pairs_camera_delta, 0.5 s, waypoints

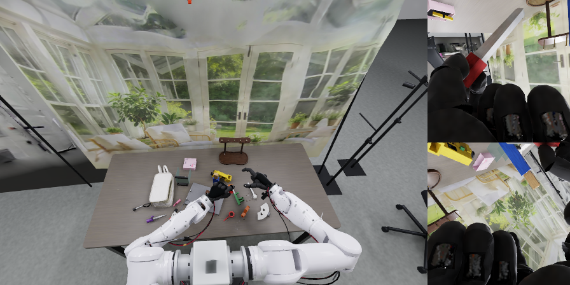R 183 216 1114, -96 17 20, 3 83 -55, 72, tips -45 -107 209, -32 -196 207, -10 -118 108, 4 -116 106, 15 -113 97. L 102 288 1127, 77 31 55, 34 -94 6, 13, tips -8 146 195, -1 153 180, -8 128 111, 4 125 96, 20 119 86. Camera 1268, -1 -65 -76

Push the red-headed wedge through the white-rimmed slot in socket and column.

R: position x=-6 y=-3 z=+37 rotation rx=-29.9 ry=+13.8 rz=-2.5 grip=+2 thumb thumb_x=+1 thumb_y=+0 thumb_z=+0 index index_x=+1 index_y=+1 index_z=+0 little little_x=+0 little_y=+0 little_z=+0 | L: position x=+30 y=+34 z=+71 rotation rx=-5.0 ry=-30.7 rz=+11.0 grip=-13 thumb thumb_x=+0 thumb_y=+0 thumb_z=+0 index index_x=+0 index_y=+0 index_z=+0 middle middle_x=+0 middle_y=+0 middle_z=+0
